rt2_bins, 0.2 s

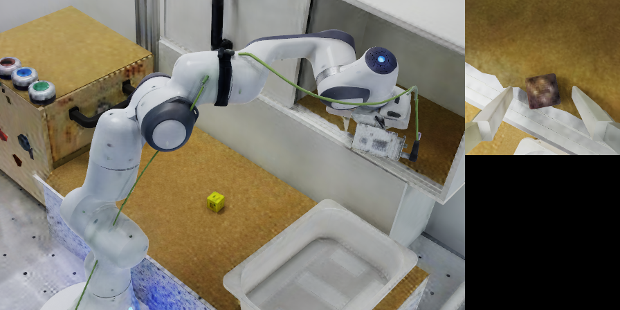R 637 -266 257, 40 21 -89, 45 -89 -1, 79. Camera -619 -909 1284, 58 50 -64, 69 -72 6

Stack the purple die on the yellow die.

0 128 128 128 128 128 128 0
